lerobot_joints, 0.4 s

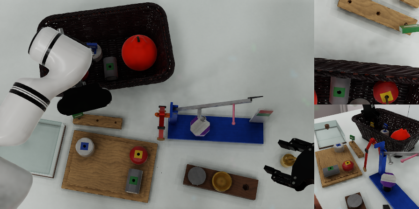R joints 75 92 -93 112 110 107 168, 249 -188 172, 39 66 -64, 86 -52 0, 51. L joints -50 -109 -82 -57 -23 75 -42, 477 225 77, 33 9 -94, -26 97 0, 23. Camera 93 41 1025, 29 0 -96, 1 -100 0
{"right_j1.pos": 75.1, "right_j2.pos": 91.9, "right_j3.pos": -93.5, "right_j4.pos": 111.7, "right_j5.pos": 110.4, "right_j6.pos": 107.0, "right_j7.pos": 168.0, "right_grip.pos": 82, "left_j1.pos": -49.9, "left_j2.pos": -109.3, "left_j3.pos": -82.0, "left_j4.pos": -56.6, "left_j5.pos": -23.0, "left_j6.pos": 75.1, "left_j7.pos": -42.4, "left_grip.pos": 38}

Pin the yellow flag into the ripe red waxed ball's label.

{"right_j1.pos": 75.1, "right_j2.pos": 91.9, "right_j3.pos": -93.5, "right_j4.pos": 111.7, "right_j5.pos": 110.4, "right_j6.pos": 107.0, "right_j7.pos": 168.0, "right_grip.pos": 83, "left_j1.pos": -49.7, "left_j2.pos": -109.8, "left_j3.pos": -81.7, "left_j4.pos": -55.1, "left_j5.pos": -22.7, "left_j6.pos": 73.5, "left_j7.pos": -42.2, "left_grip.pos": 0}
